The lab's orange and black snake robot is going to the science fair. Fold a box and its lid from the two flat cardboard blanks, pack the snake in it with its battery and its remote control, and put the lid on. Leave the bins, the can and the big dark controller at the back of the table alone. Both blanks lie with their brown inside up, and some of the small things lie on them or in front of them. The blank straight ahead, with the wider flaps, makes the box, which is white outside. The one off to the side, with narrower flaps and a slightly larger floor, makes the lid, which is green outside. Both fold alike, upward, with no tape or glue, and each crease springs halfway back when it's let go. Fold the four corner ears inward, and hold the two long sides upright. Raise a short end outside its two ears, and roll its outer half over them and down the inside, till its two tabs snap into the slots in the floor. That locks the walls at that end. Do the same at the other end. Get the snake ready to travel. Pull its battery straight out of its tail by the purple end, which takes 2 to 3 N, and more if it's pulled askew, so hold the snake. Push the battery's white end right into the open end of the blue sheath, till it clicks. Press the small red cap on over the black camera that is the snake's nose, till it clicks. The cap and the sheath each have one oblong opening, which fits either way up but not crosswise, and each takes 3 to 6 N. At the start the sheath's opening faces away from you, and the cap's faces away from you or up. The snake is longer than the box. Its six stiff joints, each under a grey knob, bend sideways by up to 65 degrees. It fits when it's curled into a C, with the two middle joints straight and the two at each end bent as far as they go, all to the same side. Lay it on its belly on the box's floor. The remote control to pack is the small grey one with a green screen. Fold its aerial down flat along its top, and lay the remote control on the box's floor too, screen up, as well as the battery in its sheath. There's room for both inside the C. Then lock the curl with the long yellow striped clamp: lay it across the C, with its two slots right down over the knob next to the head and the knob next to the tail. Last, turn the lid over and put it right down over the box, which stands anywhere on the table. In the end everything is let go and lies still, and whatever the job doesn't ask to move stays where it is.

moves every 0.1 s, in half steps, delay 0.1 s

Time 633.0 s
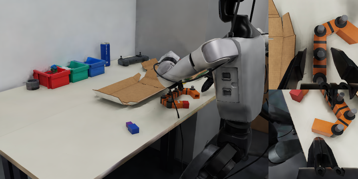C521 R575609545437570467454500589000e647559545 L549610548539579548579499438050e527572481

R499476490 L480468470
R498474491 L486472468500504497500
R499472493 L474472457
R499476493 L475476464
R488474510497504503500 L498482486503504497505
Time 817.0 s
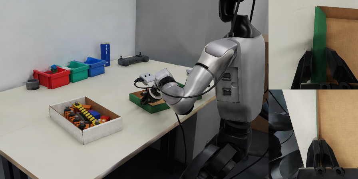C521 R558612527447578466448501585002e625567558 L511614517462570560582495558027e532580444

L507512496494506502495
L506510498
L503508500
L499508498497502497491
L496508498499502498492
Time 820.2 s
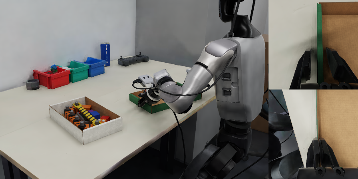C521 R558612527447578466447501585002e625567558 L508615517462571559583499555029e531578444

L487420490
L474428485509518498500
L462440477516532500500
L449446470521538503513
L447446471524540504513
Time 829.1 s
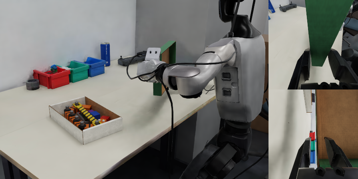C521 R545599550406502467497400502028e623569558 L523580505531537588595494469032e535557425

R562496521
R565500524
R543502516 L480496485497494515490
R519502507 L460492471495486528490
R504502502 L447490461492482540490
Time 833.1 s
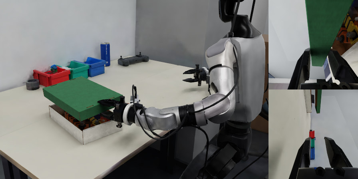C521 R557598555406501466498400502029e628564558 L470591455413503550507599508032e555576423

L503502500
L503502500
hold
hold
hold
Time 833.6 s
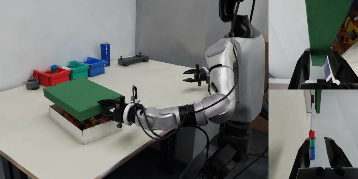C521 R557598555406501466498400502029e628564558 L471592455413503550507600507032e555576423

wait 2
L487508503502498490490
L474516503506498479490
L476524502507496481490
L486530499504496486490
L494532500501498492490
L496532501500498494490
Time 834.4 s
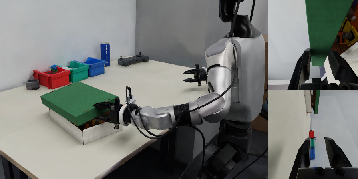C521 R557598555406501466498400502029e628564558 L467596456413511548517598508032e552576424

L498520501
L500510503
L510504499
L520502496
L527500495
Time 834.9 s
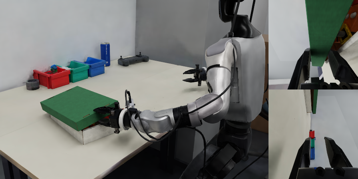C521 R557598555406501466498400502029e628564558 L468599456413513548518598508032e552576424

L526494494
L525494495
L522494495
L516496494
L510498497
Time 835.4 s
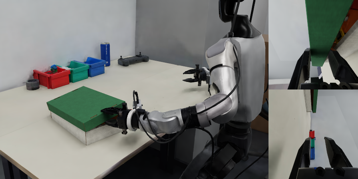C521 R557598555406501466498400502029e628564558 L474599454413512548518598508032e557575422

L504498499
L503500500498502504490
L503500500492502509490
L504504502489502512490
L504506502488502510490
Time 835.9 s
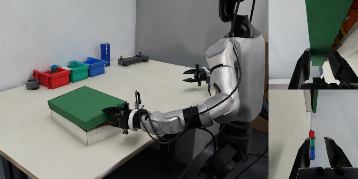C521 R557598555406501466498400502029e628564558 L474598454413510549514599505032e558575422

L504508502488502510490
L504510502486502509490
L500514500487502506490
L496518495489500499490
L496518495492500496490
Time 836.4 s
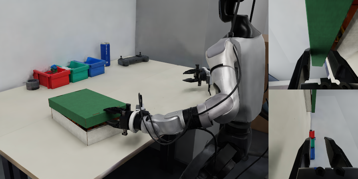C521 R557598555406501466498400502029e628564558 L475599454413507549506600497032e558575422

L499514496495500497490
L499510496
L500508497
L500508497
L500508497
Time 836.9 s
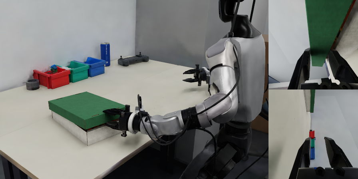C521 R557598555406501466498400502029e628564558 L474600454414508550506600494032e557575422

L500506497
L502504499
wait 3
L500498500
L500496500
L500492500
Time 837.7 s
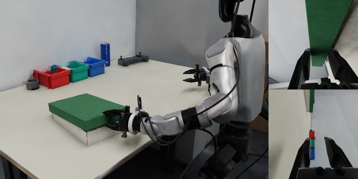C521 R557598555406501466498400502029e628564558 L474601454414510549508599493032e557575422

L500490500
L500490500501500502514
L498492501503500500509
L497492500503500500506
L497494500
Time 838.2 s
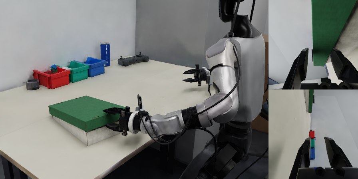C521 R557598555406501466498400502029e628564558 L475600454414511549508599493041e557575422

L499494498
L499494498
L505496493
L510498487
L514498483
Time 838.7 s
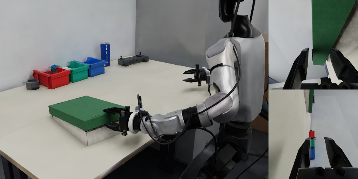C521 R557598555406501466498400502029e628564558 L475600453413510549508599494041e558574422

L514496483
L517498480
L517496480
L522494474
L524492472
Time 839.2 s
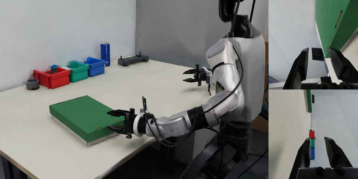C521 R557598555406501466498400502029e628564558 L479600448413510549508599493041e560572420

L522492474
L513494484
L510494487
L511498485
L513500481
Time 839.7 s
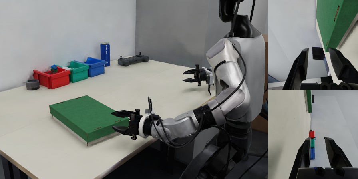C521 R557598555406501466498400502029e628564558 L482598444414509550507600494041e563569418

L511498483
L511500483
L511498483
L508500485
L507502489
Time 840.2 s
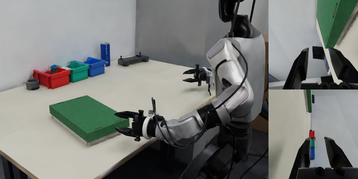C521 R557598555406501466498400501029e628564558 L485597442414509550507600494041e565567417

L502502493
L502504493
L502504493
L502504493
L502502496
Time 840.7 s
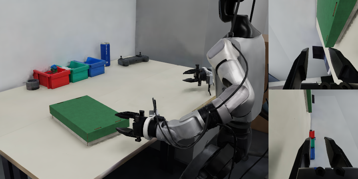C521 R557598555406501466498400501029e628564558 L485597441414509550507600494041e565567417

hold
hold
hold
hold
hold
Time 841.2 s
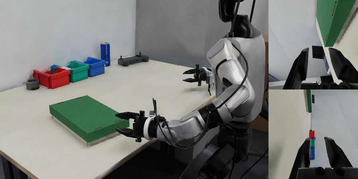C521 R557598555406501466498400501029e628564558 L485598440414510549508600494041e565567417

hold
hold
hold
hold
hold
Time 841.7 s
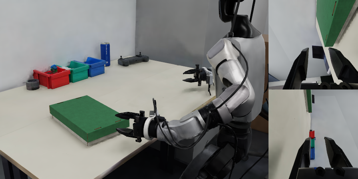C521 R557598555406501466498400501029e628564558 L485598440414510549508600494041e565567417

hold
hold
hold
hold
hold
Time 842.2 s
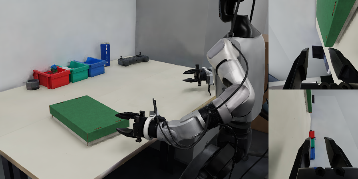C521 R557598555406501466498400501029e628564558 L485598440414510549508600494041e565567417

done
